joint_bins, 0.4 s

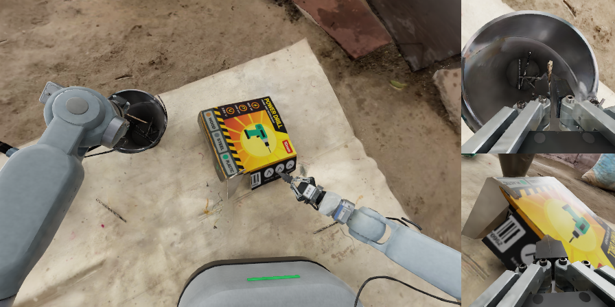R joints -57 41 -34 90 9 18 4, 354 -54 166, 57 73 -39, 82 -47 32, 0. L joints 38 -33 6 -87 -131 4 -63, 531 447 245, 38 16 -91, 84 -47 27, 5. Camera 298 201 852, 18 -12 -98, -2 -99 12

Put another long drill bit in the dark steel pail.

126 133 126 103 125 148 128 0 132 114 136 154 141 130 151 0
